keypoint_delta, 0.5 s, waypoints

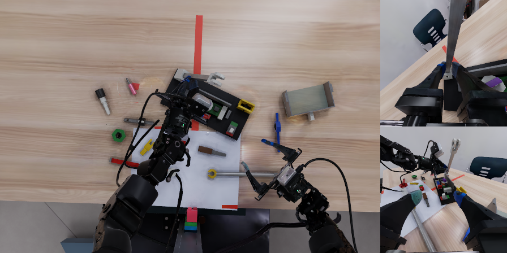R 162 1102 11, -74 3 67, 67 1 74, 69. L 4 1125 200, 27 31 91, 77 50 -40, 12. Camera 1209, 0 100 7, 100 0 0

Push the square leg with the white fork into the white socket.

R500500500497500496503500503 L498504500494490506512502496
